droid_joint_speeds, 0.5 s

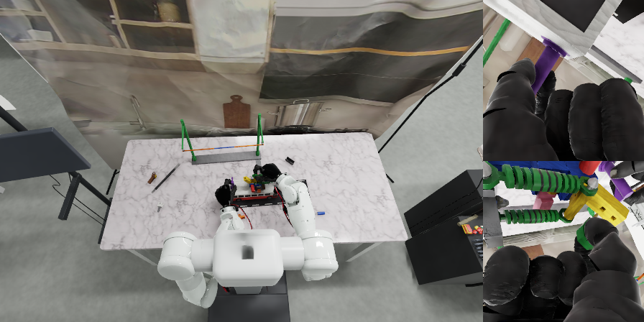R joints -92 -78 83 -111 -50 -10 36, 448 -49 211, -7 87 -49, -100 -4 6, 8, tips 11 -153 191, -3 -156 182, -12 -132 120, 20 -127 119, 24 -145 107. L joints 108 -94 -68 -93 59 20 37, 446 63 125, 76 -63 -18, 64 77 1, 12, tips -6 147 204, -3 161 189, -15 134 118, 3 130 110, 11 131 104. Camera -185 2 1382, 52 1 -85, -2 -100 -2

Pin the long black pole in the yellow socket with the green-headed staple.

[0.00, 0.00, 0.00, 0.01, 0.00, 0.00, 0.00, 1.00, 0.000, 0.000, 0.000, 0.000, 0.000, 0.000, 0.000, 0.000, 0.000, 0.000, 0.000, 0.000, 0.000, 0.000, 0.000, 0.00, 0.00, 0.00, 0.00, 0.00, 0.00, 0.00, 1.00, 0.000, 0.000, 0.000, 0.000, 0.000, 0.000, 0.000, 0.000, 0.000, 0.000, 0.000, 0.000, 0.000, 0.000, 0.000]
